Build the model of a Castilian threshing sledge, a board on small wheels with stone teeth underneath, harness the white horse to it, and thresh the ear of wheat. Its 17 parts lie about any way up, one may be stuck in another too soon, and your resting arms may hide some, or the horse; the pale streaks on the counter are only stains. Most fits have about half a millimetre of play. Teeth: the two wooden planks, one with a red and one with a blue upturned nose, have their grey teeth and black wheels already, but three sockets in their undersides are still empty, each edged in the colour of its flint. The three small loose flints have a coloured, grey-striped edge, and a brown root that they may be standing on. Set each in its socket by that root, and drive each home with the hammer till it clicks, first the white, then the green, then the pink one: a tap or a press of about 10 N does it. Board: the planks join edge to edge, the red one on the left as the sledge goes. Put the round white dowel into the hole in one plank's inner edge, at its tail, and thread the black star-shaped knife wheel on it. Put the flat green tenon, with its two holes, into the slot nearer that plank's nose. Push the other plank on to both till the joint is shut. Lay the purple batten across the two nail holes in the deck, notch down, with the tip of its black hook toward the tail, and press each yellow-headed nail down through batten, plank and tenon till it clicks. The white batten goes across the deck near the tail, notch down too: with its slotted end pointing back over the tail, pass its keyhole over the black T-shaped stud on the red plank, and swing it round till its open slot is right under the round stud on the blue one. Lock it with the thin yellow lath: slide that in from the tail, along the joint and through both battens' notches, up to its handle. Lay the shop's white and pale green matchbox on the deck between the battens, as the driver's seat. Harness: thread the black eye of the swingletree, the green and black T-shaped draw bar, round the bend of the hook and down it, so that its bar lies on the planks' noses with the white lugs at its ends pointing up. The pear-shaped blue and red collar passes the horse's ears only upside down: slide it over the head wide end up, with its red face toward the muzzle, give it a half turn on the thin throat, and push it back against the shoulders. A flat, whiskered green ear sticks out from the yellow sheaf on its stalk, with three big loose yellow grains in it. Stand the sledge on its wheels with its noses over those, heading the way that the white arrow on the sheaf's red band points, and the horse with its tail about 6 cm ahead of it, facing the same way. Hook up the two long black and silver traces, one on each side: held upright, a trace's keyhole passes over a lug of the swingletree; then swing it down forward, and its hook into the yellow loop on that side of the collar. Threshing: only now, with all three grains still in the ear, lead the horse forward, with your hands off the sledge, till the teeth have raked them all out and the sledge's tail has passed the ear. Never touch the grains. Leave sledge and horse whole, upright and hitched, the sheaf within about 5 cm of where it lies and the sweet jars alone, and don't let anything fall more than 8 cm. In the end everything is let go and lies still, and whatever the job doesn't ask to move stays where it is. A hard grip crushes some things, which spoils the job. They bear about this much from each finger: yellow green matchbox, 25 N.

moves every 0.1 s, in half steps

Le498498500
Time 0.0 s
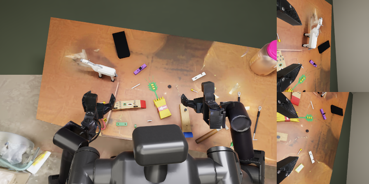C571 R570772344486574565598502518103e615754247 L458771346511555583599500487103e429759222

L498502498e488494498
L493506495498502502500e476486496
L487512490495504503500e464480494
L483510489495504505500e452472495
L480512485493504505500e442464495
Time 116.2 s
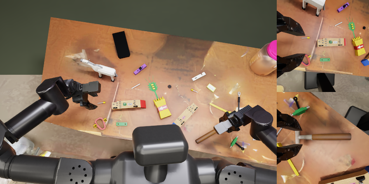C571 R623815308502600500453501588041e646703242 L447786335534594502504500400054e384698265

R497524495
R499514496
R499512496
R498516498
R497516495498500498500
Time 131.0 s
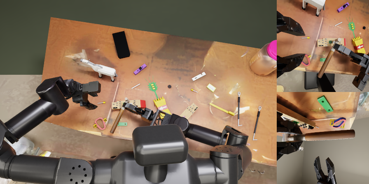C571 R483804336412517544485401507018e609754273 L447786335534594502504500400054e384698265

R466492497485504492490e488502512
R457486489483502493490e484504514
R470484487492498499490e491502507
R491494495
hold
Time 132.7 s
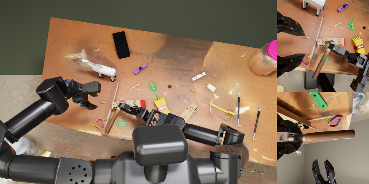C571 R477805335413524544480403516018e606755275 L447786335534594502504500400054e384698265

R502516498
R502512498
R500512498
R500514498
R500514498
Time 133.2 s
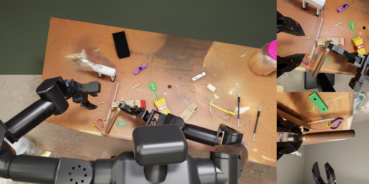C571 R477808336413525544480403515018e605755275 L447786335534594502504500400054e384698265

R502516498
R502516498
R501514496
R503518496
R505520497
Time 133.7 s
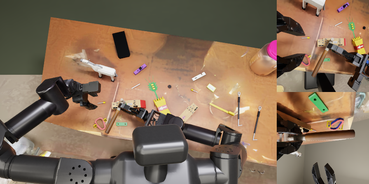C571 R477808336413523544482403515018e603756275 L447786335534594502504500400054e384698265

R505522495
R507522495
R507524495
R507526495
R507524495
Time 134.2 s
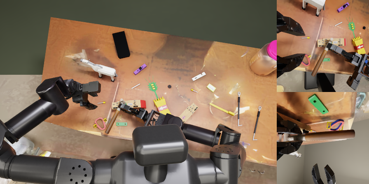C571 R476810336413523544482403515018e603756276 L447786335534594502504500400054e384698265

R507522495
R507524495
R507526493
R509528493
R509530493
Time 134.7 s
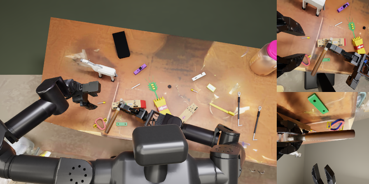C571 R476810336413522544483402514018e602757276 L447786335534594502504500400054e384698265

R509532493497500495490
R511534492495500495490
R513536492495500493490
R513536492495502493490
R513536492495502493490
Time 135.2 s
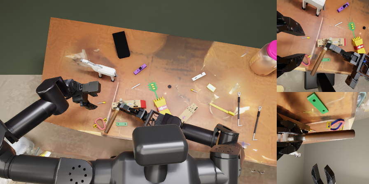C571 R475811337413521544483402514018e601757276 L447786335534594502504500400054e384698265

R514534490495502493490
R516534490495500493490
R516534490495500493490
R516534490495500493490
R516534490495502493490
R516534490495502493490
R516534490495500493490
R516534490495500493490
R516534490495500493490
R516518490495500493490
R513502492495502493490
R513488494497502495490
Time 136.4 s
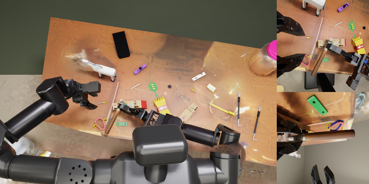C571 R476811336413524543481403515018e602756276 L447786335534594502504500400054e384698265

R509474497
R506480501
R506494503
R506504503
R506504503
R506504503
R506504503
R506504503
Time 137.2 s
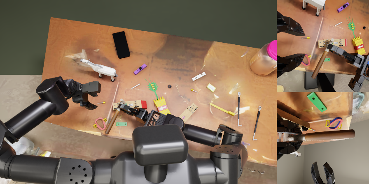C571 R476807335413525543480403516018e604755275 L447786335534594502504500400054e384698265

R504504503
hold
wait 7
R502486500
R502474500
R504470499
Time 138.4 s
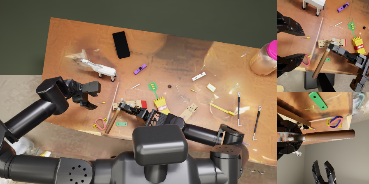C571 R477805335414525544480403516018e606755275 L447786335534594502504500400054e384698265

R507474495
R507478493
R507478491
R505486493
R502496498
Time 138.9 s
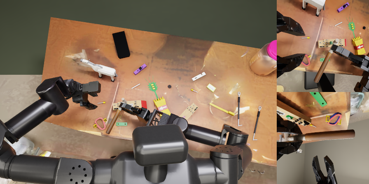C571 R479800334414525544480403516018e609753274 L447786335534594502504500400054e384698265

hold
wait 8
R511500496
R523500494500496500490
R530500492
R531498497500496500490
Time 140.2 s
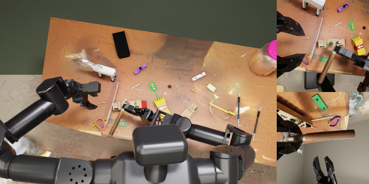C571 R483801333413525542480403516018e612751273 L447786335534594502504500400054e384698265

R527496494
R529496496500496498490
R523496495
R525496498502496500490
R527496494
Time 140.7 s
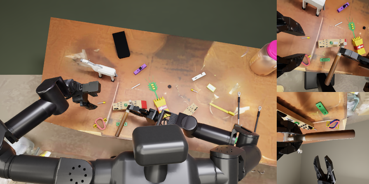C571 R490800331411525539479403515018e618747273 L447786335534594502504500400054e384698265

R531500497500496500490
R529500494
R529498498502496500490
R529498496
R527500498500496498490
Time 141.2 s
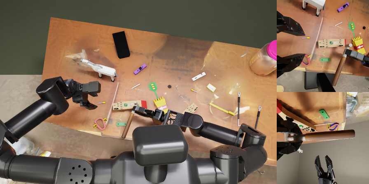C571 R497801329410525535479403515018e622743272 L447786335534594502504500400054e384698265

R525500496
R527496498502496500490
R529498494
R531500497500496500490
R531500495
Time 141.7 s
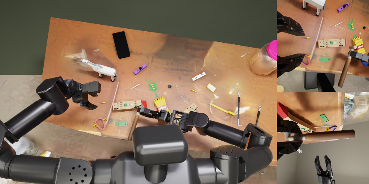C571 R503800327409525532479403514018e626740271 L447786335534594502504500400054e384698265

R531500499500496498490
R525500498
R524498500502496500490
R529500496
R533502497500496498490
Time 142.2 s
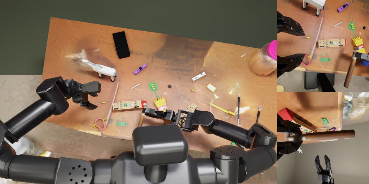C571 R510800326408524529478403513018e629736271 L447786335534594502504500400054e384698265

R531502495
R529500496500496500490
R529500494
R527502498502496498490
R527502496
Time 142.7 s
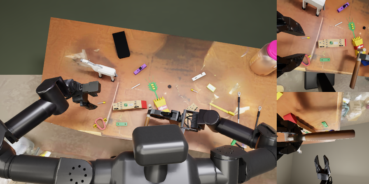C571 R517800325407525526478403512018e632732270 L447786335534594502504500400054e384698265

R529500496500496500490
R531502493
R531502495500496498490
R531502495
R531502497502496498490
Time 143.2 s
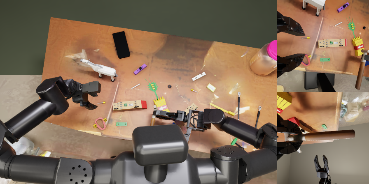C571 R524800323406525523477403512018e634729269 L447786335534594502504500400054e384698265

R525502496
R525502496500496500490
R527502494
R533502497500496498490
R531502495
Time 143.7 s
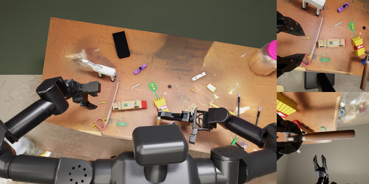C571 R531800321405525519477403511018e636726269 L447786335534594502504500400054e384698265

R531502497500496498490
R531502493500494500490
R527500496
R527502498500498498490
R529502494500496498490
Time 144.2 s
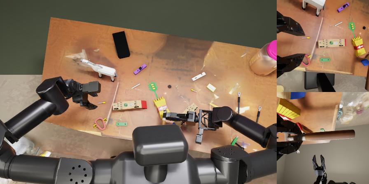C571 R538800320404525515477403510018e637724269 L447786335534594502504500400054e384698265

R531502495500496498490
R531502495500496500490
R531502495
R531502495500496498490
R527502494
